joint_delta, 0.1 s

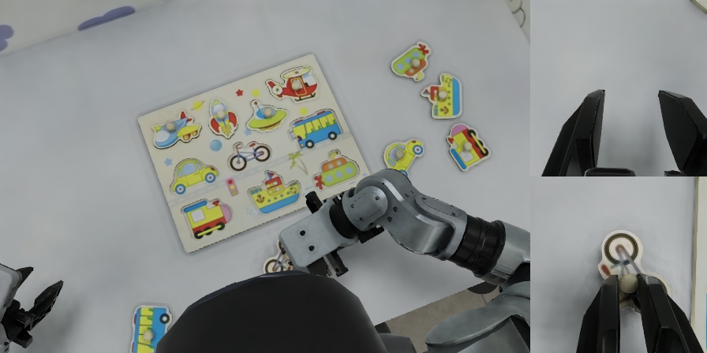R joints -20 -48 31 -32 0 27 66, 150 -50 41, -13 66 -74, 98 18 -1, 12. L joints 8 53 33 -20 -12 42 -70, 218 269 82, 49 -45 -74, -68 -73 0, 39. Camera 107 3 712, 23 -8 -97, -32 -95 0

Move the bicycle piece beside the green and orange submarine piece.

R499500497501505496503488 L500500500500500500500501
